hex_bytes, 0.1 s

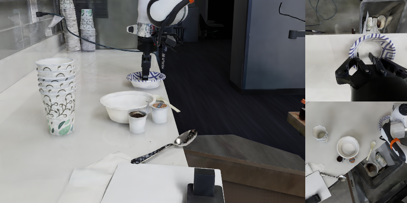R -29 305 1156, -8 100 4, 2 4 -100, 44. Camera 324, 0 32 95, 100 0 0

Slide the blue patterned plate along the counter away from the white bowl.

7F17A680680080080080E
